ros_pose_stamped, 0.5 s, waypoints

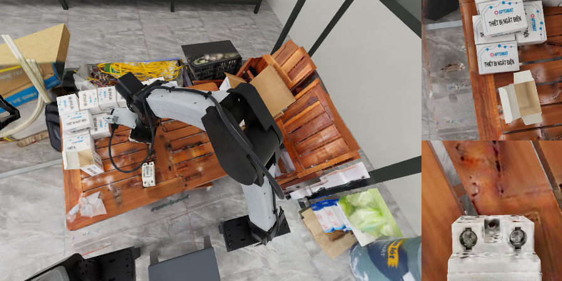R 362 75 22, 11 32 -94, 96 -30 2, 31. L 276 277 306, 48 -1 -88, 0 -100 1, 98. Camera 47 -5 583, 40 -24 -88, -24 -96 15
right_pose: {position: {x: 0.3615, y: 0.0755, z: 0.0216}, orientation: {x: -0.792, y: -0.586, z: -0.143, w: 0.095}}
right_gripper: {position: 0.0306}
left_pose: {position: {x: 0.2759, y: 0.2766, z: 0.3056}, orientation: {x: 0.968, y: 0.001, z: 0.250, w: 0.003}}
left_gripper: {position: 0.0979}

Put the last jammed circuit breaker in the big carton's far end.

right_pose: {position: {x: 0.3596, y: 0.0675, z: 0.0602}, orientation: {x: -0.796, y: -0.574, z: -0.156, w: 0.116}}
right_gripper: {position: 0.0000}
left_pose: {position: {x: 0.2759, y: 0.2765, z: 0.3057}, orientation: {x: 0.968, y: 0.001, z: 0.251, w: 0.004}}
left_gripper: {position: 0.0982}
